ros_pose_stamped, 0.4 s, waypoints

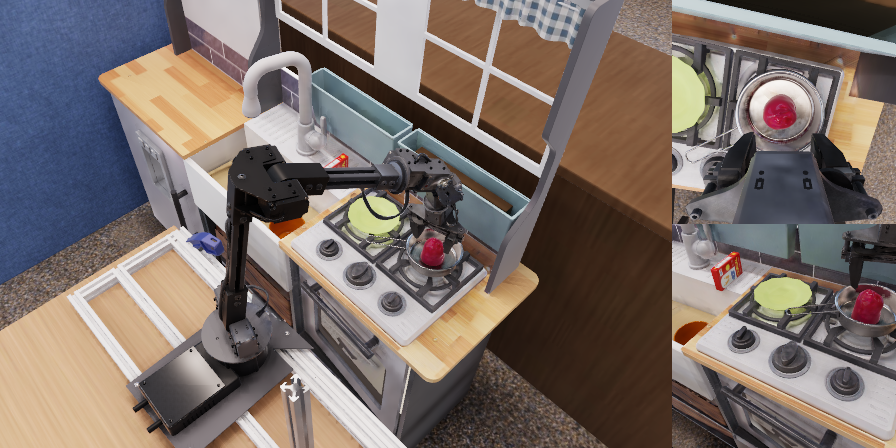R 338 -82 101, 16 1 -99, 21 -98 3, 49. Camera -178 -424 825, 43 49 -76, 75 -66 0
pose: {position: {x: 0.3375, y: -0.0816, z: 0.1006}, orientation: {x: 0.991, y: 0.109, z: 0.081, w: 0.005}}
gripper: {position: 0.0495}

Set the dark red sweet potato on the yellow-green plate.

pose: {position: {x: 0.3508, y: -0.0765, z: 0.0966}, orientation: {x: 0.991, y: 0.103, z: 0.087, w: 0.001}}
gripper: {position: 0.0496}
